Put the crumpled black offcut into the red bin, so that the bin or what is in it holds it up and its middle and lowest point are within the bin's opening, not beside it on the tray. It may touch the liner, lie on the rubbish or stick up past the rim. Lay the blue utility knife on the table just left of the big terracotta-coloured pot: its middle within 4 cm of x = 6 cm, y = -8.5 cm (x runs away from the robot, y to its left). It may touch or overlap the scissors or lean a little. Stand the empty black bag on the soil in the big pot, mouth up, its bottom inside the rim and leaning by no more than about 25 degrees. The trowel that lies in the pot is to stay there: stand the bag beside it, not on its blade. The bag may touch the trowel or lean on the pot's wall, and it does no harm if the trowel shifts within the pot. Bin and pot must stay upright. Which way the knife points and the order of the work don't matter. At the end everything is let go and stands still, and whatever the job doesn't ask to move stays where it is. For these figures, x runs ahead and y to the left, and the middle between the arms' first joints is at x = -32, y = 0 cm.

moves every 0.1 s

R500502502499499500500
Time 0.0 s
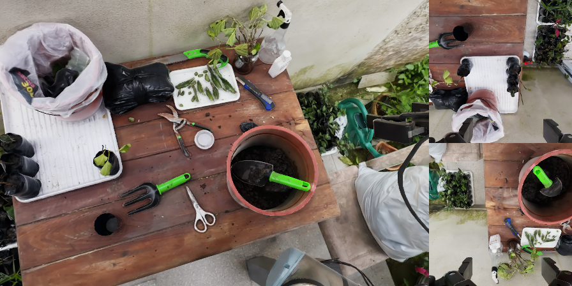C572 R593615300489587547404502472088 L419614254490587548403502475088

R499509507496497499500
R497519516491494498500
R494533526485490496500
R488547537480485494500
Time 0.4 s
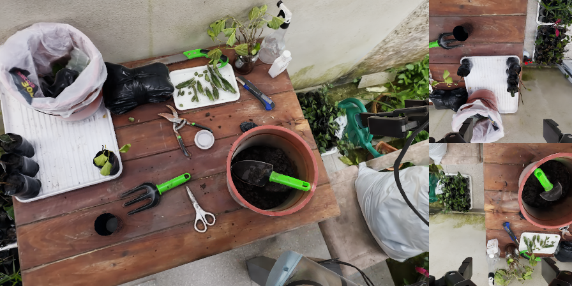C572 R592619303488591541405502468088 L419614254490587548403502475088

R480564547475481491500
R469580553471476488500
R456595557469473484500
R443608556468470481500
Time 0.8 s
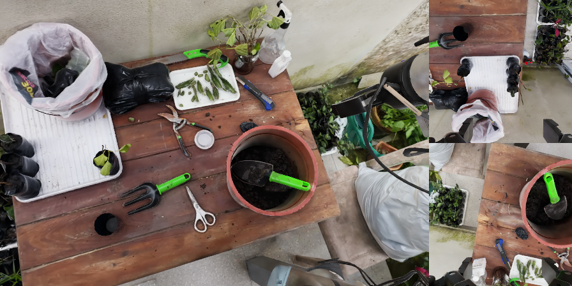C572 R586637315491598517413500451088 L419614254490587548403502475088

R452587542476476484500
R444593537477474482500
R437599531478473481500
R429607526478471478500
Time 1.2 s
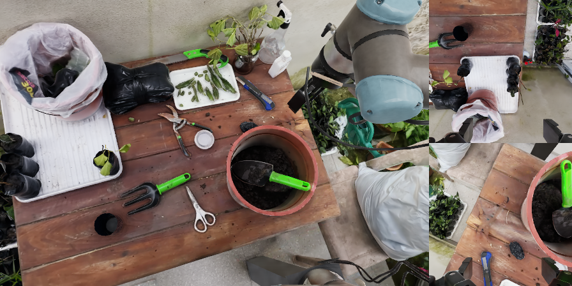C572 R573660324505600495426500433088 L419614254490587548403502475088

R442586519483477483500
R441585512485477482500
R445579507487478483500
R449573503489480485500
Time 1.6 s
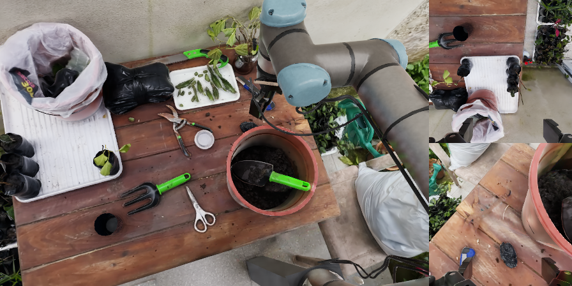C572 R558681328522596484441500419088 L419614254490587548403502475088

R459559501492484488500
R472540500495489492500
R483524500497493495500
R491512501499496497500
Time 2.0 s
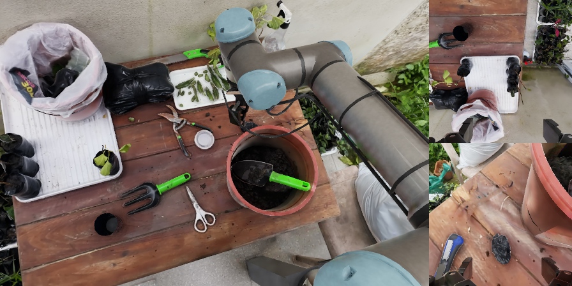C572 R551692328532593481450500413088 L419614254490587548403502475088

R496506501
R498503501
R499501501
hold
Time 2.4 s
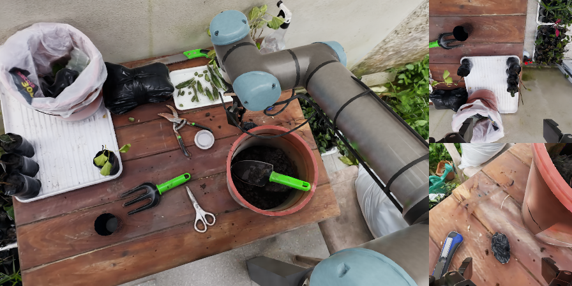C572 R550694328533593482451500413088 L419614254490587548403502475088

hold
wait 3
R502506500500498500474
R504511499499496500474
R505517498499494500474
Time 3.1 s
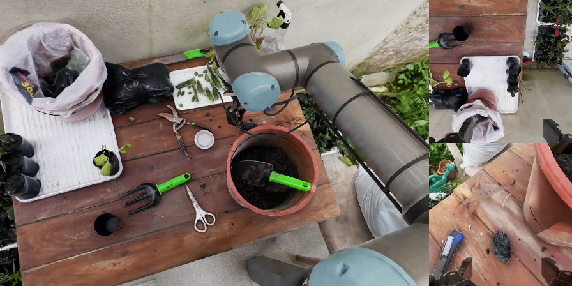C572 R550694328533593483453500412082 L419614254490587548403502475088

R507522497499492500490
R508523497499491500485
R508524497500491500500
R508525497500491500500
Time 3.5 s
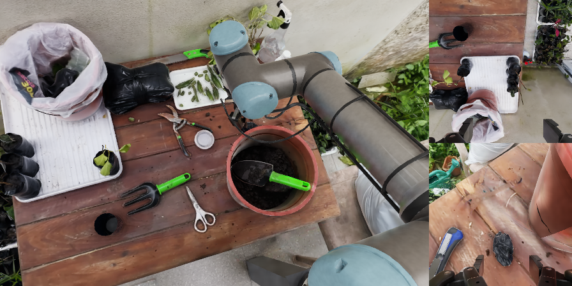C572 R551699328534593485459500409062 L419614254490587548403502475088

R508525497500491500500
R508525496500491500500
R508525496499490500500
R509525496499490500500
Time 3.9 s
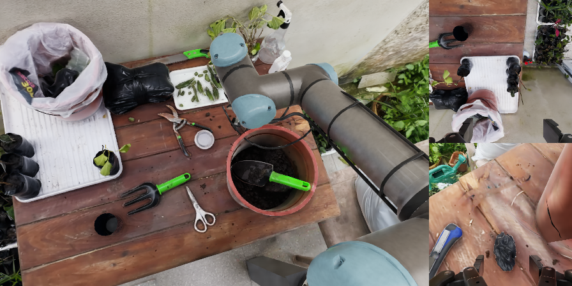C572 R553705327535593487466500406062 L419614254490587548403502475088

R509525496499490500500
R509525497500493500500
R509524496500495500500
R509524496
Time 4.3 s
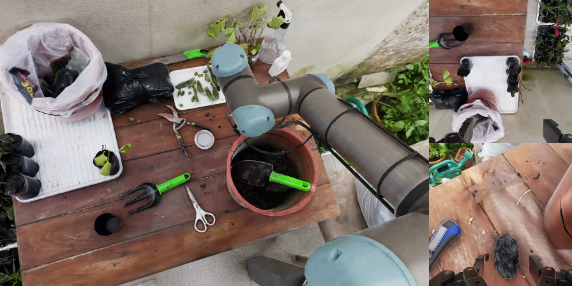C572 R555711327536593490473500404062 L419614254490587548403502475088

R510524496
R508520497
R507517497
R506514497
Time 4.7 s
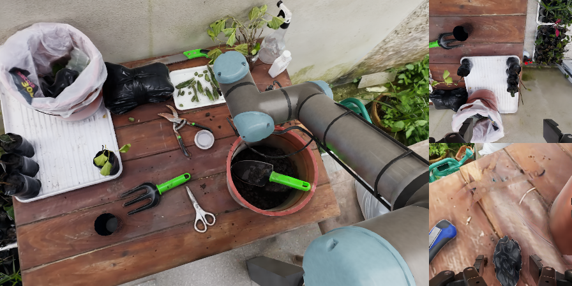C572 R557716326536593490474500404062 L419614254490587548403502475088

R504509498499500500460
R503506498499500500460
R502504498499500500460
R501503498
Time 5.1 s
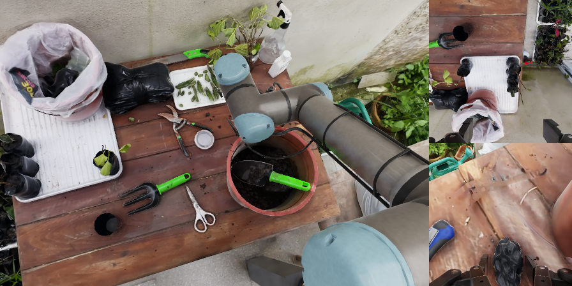C572 R557717326536593490474500404043 L419614254490587548403502475088

R501502498500501500460
R501502499500501500465
R501501499500501500470
R501501499500500500469
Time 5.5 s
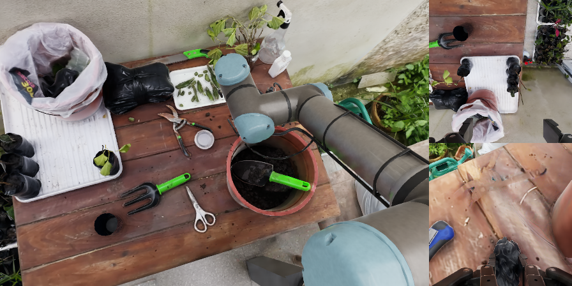C572 R558717326536593490473500404031 L419614254490587548403502475088

R500501499500500500469
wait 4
R493479501
R486458503
R470440505
R456428508
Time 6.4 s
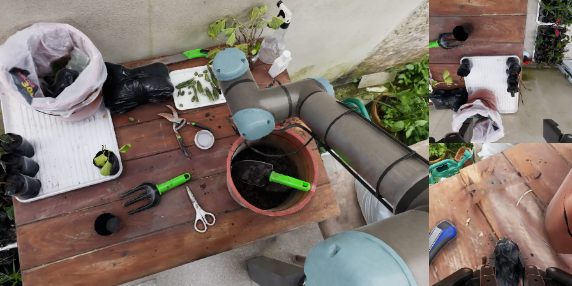C572 R555711326536593489473499404031 L419614254490587548403502475088

R445425508
R454441506
R450442506
R446441506
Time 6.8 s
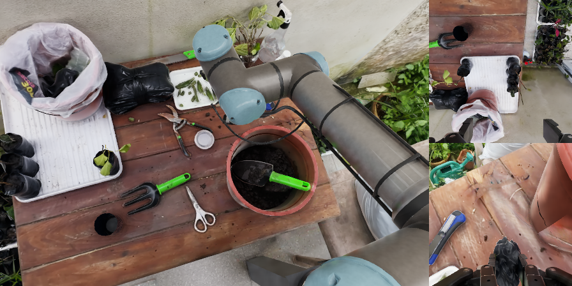C572 R543696328536593489473499404031 L419614254490587548403502475088

R440436507
R451449506
R448447506
R446444506
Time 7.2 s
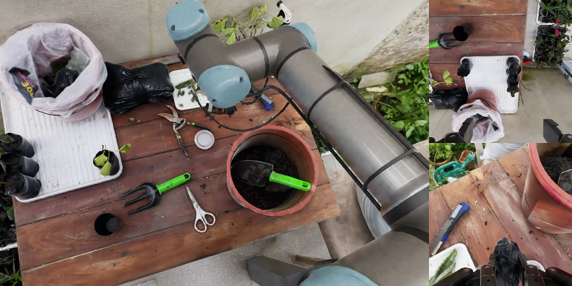C572 R530683329536593489473499404031 L419614254490587548403502475088

R440438507
R435433507
R448447505
R447446505
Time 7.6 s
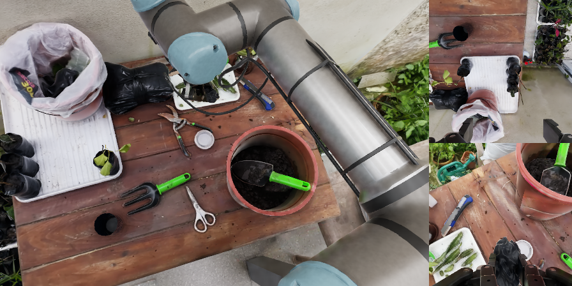C572 R516668331536593489473499404031 L419614254490587548403502475088

R445444505
R440438506
R435433506
R449447504
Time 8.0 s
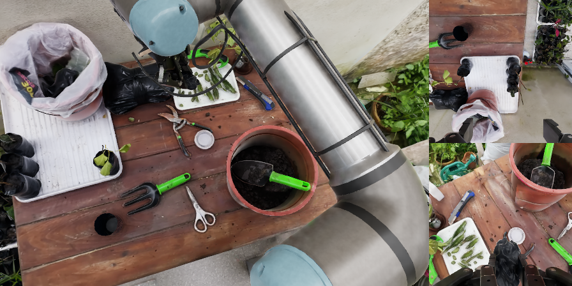C572 R503655333536593489473499404031 L419614254490587548403502475088

R448447504
R448447504
R458457503
R470469501
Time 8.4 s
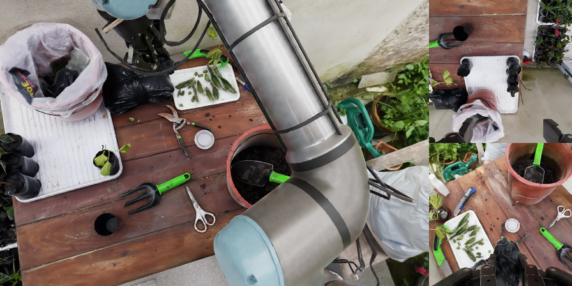C572 R491643334536593489473500404031 L419614254490587548403502475088

R483482498
R491491498
R496495498
R498497499
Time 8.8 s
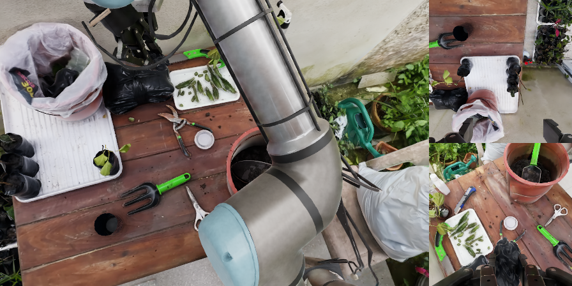C572 R488640334536593489473500404031 L419614254490587548403502475088

R498498499
R499498499
hold
hold
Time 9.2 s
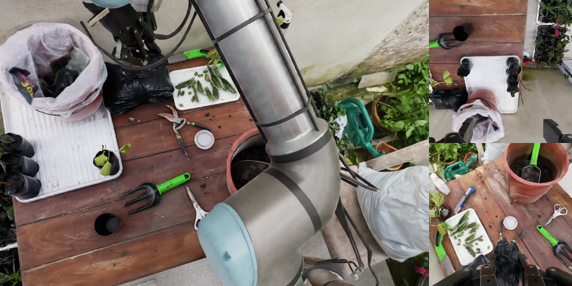C572 R487639334536593490473500404031 L419614254490587548403502475088

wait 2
R498501501
R490506504502502502490
R478512508505505505490
R464519512508507509490
R449526516511510514490
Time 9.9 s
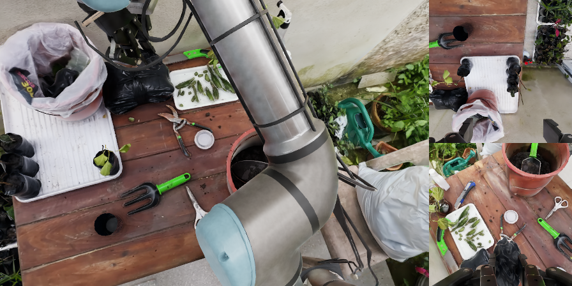C572 R483642335532594492470502405031 L419614254490587548403502475088

R437531518513512517490
R427531518515514521490
R420532517516515524490
R416531514516516526490
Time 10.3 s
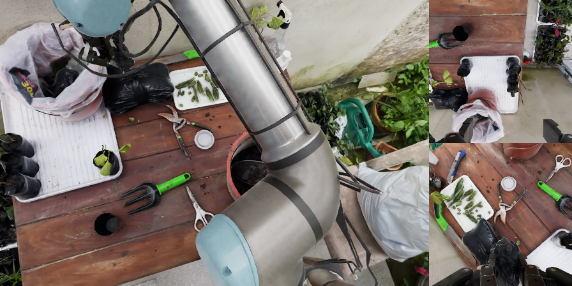C572 R466650340516599501459507409031 L419614254490587548403502475088

R415529511515516527490
R418525507513515528490
R423521503511514527490
R430516499509512526490
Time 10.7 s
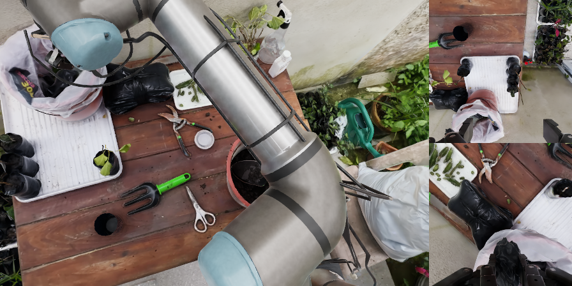C572 R446656342494599511446507416031 L419614254490587548403502475088

R440512496508510523490
R452508495506508519490
R465505495504506514490
R478502496503504509490
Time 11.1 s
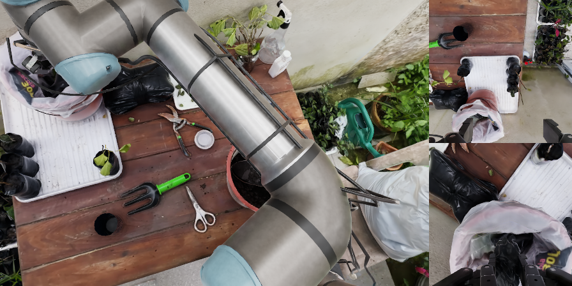C572 R434659341479596518440501420031 L419614254490587548403502475088

R488501498502502506490
R494500499501501503490
R497499500
hold
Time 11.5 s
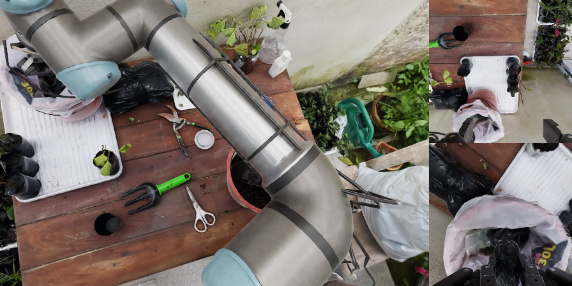C572 R432659340476595519439500421031 L419614254490587548403502475088

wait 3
R499505501
R499511501
R498517502
R498523502
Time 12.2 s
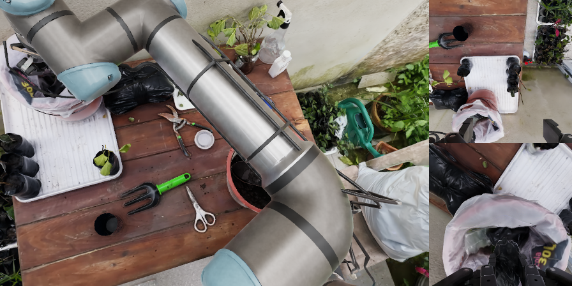C572 R431660341475595519438500421031 L419614254490587548403502475088

R497526502
R497526502
R497527502
R497527502
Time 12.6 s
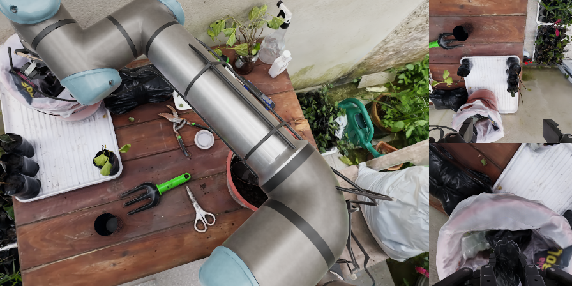C572 R430665341475595519438500421031 L419614254490587548403502475088

R497528502
R497529502
R498529502
R498527502
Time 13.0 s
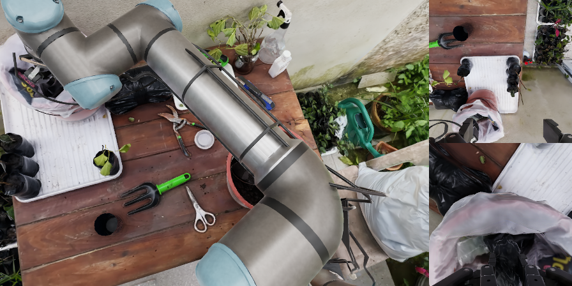C572 R430671342475595519439500421031 L419614254490587548403502475088

R498527502
R498527502
R497528502
R497529502
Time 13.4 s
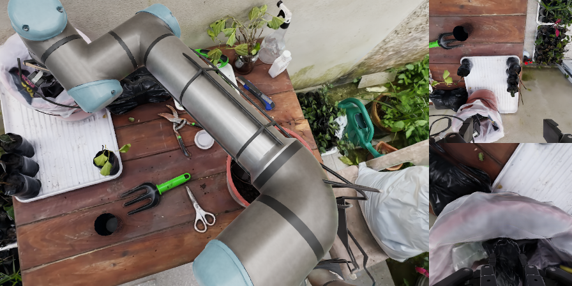C572 R429677342475595519439500421031 L419614254490587548403502475088

R497529502
R498527502
R499521501499500500528
R500515501499500500528
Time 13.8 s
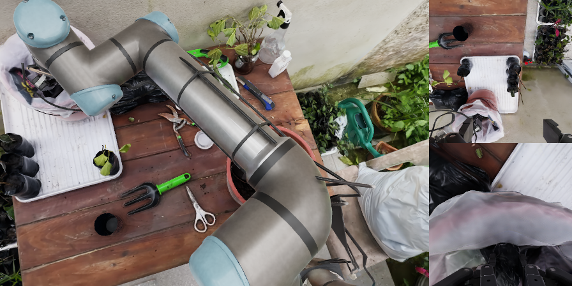C572 R428682343475595519439500421031 L419614254490587548403502475088

R500510500499500500528
R501508500499500499528
R502506500499500499526
R502502500500500499509
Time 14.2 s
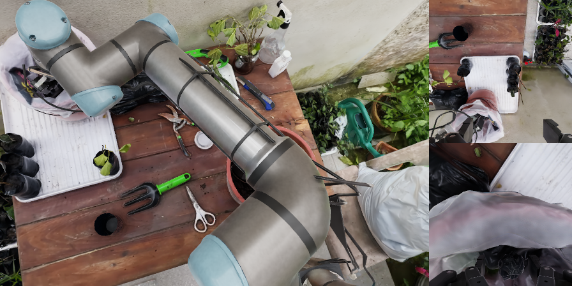C572 R428683343475595519439500421059 L419614254490587548403502475088

R504482498
R506464497
R508444495
R509429494
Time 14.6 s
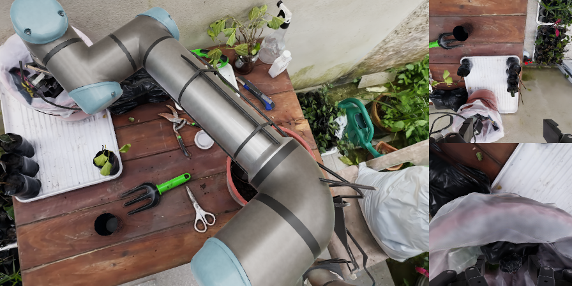C572 R429677342476595519439500421059 L419614254490587548403502475088

R510422493500500500518
R511419493500500500518
R509437494500500500518
R507457496500500500518
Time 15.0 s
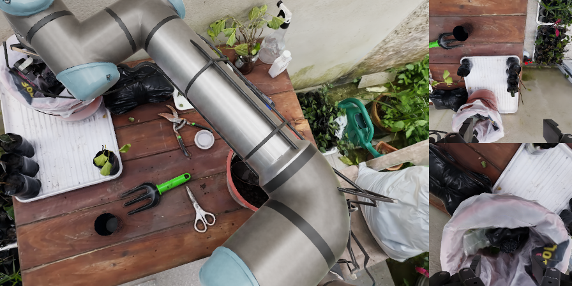C572 R431659340476595519438500421072 L419614254490587548403502475088

R504475497500500500508
R502487499
R501493499
R501495500
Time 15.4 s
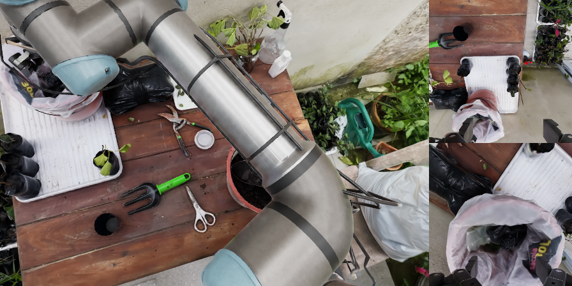C572 R432655340476595519438500421076 L419614254490587548403502475088

R501497500
hold
hold
hold
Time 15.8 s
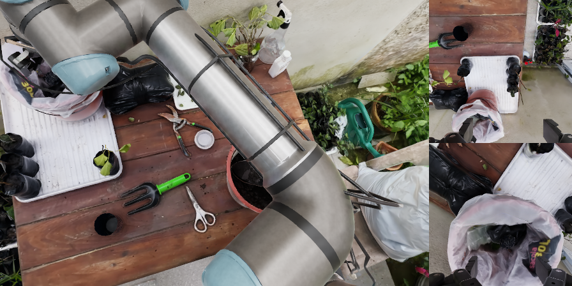C572 R432654340476595519438500421076 L419614254490587548403502475088

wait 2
R500502496
R502503484499501499500
R505504465497502498500
R510506441495503496500
R516509418493503495500
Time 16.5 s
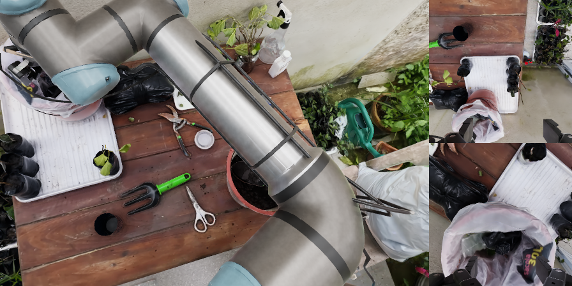C572 R433655333477596517438499422076 L419614254490587548403502475088

R525513398491504493500
R534517381490505492500
R529515404492504493500
R538518397492504492500
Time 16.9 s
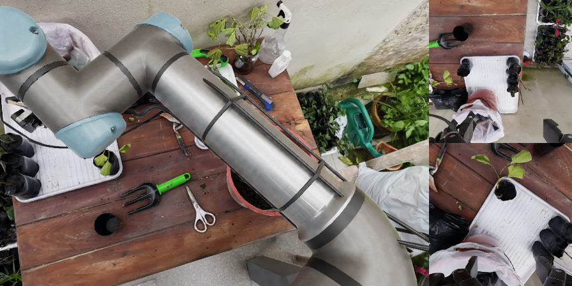C572 R440658308483598510435497424076 L419614254490587548403502475088

R546521391492504491500
R557526381492505490500
R547521405494504492500
R553524405495504492500
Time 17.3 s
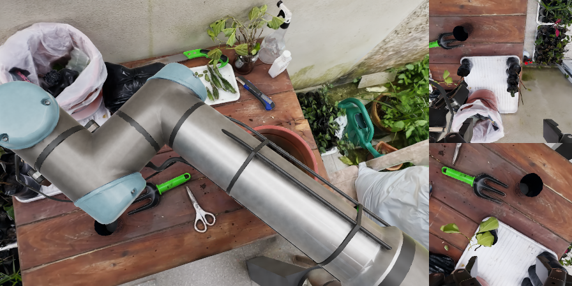C572 R451663283491599505432497427076 L419614254490587548403502475088

R555525410495504492500
R558526412495504492500
R554525421496503493500
R544520439497503494500
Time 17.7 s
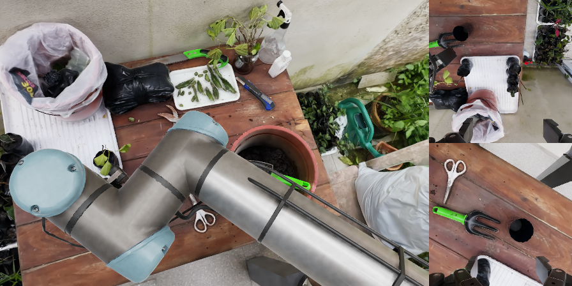C572 R464669262497600501430499429076 L419614254490587548403502475088

R530514460498502496500
R518508476499501497500
R509505488
R504503494
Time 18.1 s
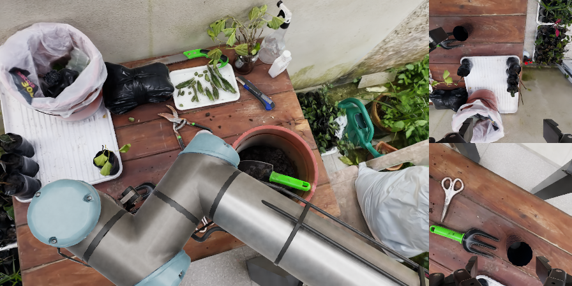C572 R470671255500600500429500430076 L419614254490587548403502475088

R502502497
R501501498
hold
hold
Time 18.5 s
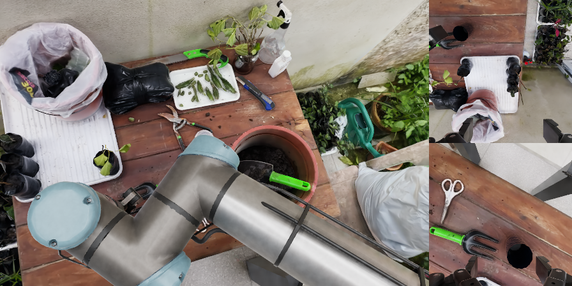C572 R470671255500600500429500430076 L419614254490587548403502475088

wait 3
R497505500
R495511500
R492516499
R491521499
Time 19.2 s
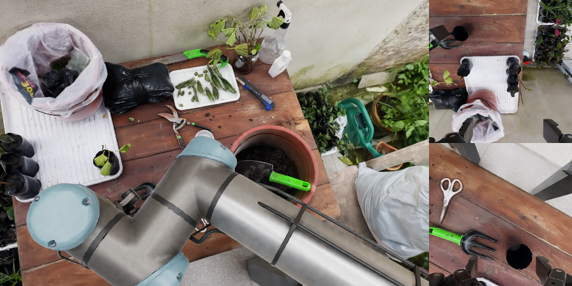C572 R469673254500600500429500430076 L419614254490587548403502475088

R490522499
R489523499
R489523498
R490522498
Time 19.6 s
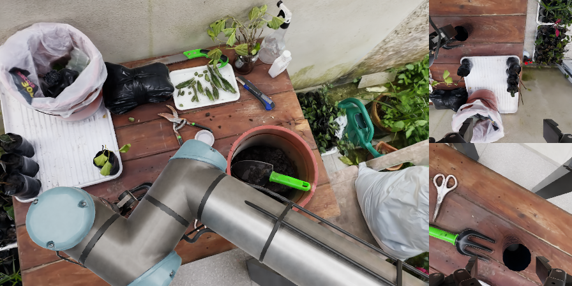C572 R467678254500600500429500430076 L419614254490587548403502475088

R490522498
R490522499
R490522499
R489523499
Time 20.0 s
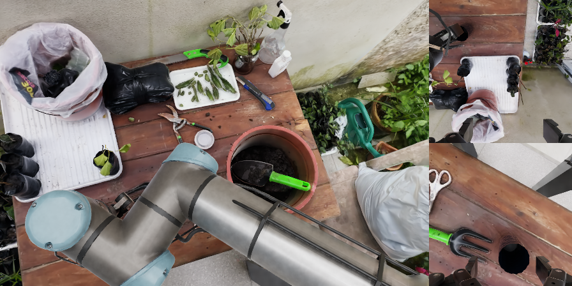C572 R464683254500600500429500430076 L419614254490587548403502475088

R489523499
R489524498
R489524498
R490522498
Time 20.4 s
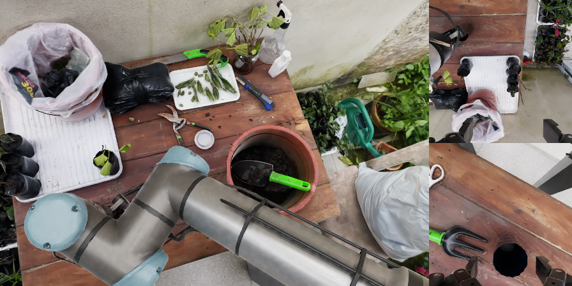C572 R462689253500600500429500430076 L419614254490587548403502475088

R493522499
R495523499
R497524500
R498525500
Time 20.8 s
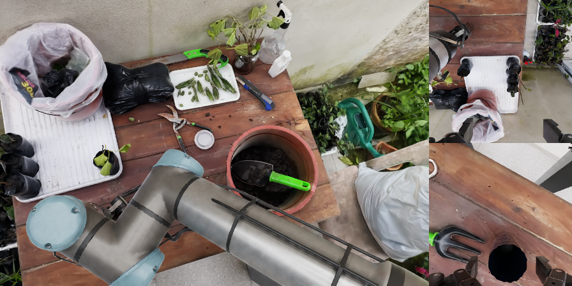C572 R460694253500600500429500430076 L419614254490587548403502475088

R499520500500500501460
R500514500500500501460
R500509500500500501460
R500505500
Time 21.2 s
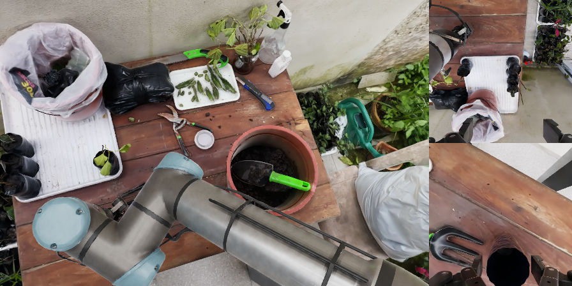C572 R460697253500600500429500430059 L419614254490587548403502475088

R500503500500500500460
R500502500500500500460
R500502500500500500460
R500502500500500500460
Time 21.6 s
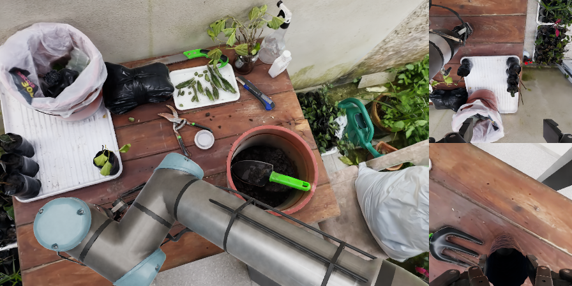C572 R460698253499600500429500430053 L419614254490587548403502475088

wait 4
R505480501499501499490
R510459503499502499490
R527444509499510499490
R541434515500517500490
R556434519500523501490
